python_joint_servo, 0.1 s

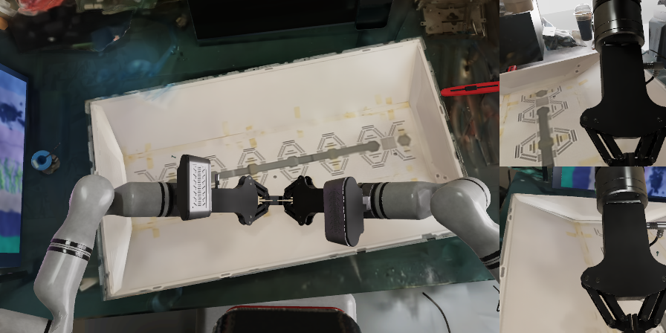R joints 15 103 -114 -89 -103 -59 101, 278 -5 70, 11 75 -66, 99 0 16, 2. L joints -13 -111 101 73 91 70 -82, 277 11 78, 8 -85 -52, -99 1 -16, 2. Camera 152 14 867, 24 5 -97, 0 -100 -5
right.servo_j([0.262, 1.802, -1.995, -1.557, -1.797, -1.021, 1.762])
right.gripper.move(0.002)
left.servo_j([-0.224, -1.930, 1.757, 1.273, 1.594, 1.230, -1.428])
left.gripper.move(0.002)

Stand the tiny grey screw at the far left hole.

right.servo_j([0.258, 1.805, -1.995, -1.555, -1.800, -1.016, 1.750])
right.gripper.move(0.013)
left.gripper.move(0.000)
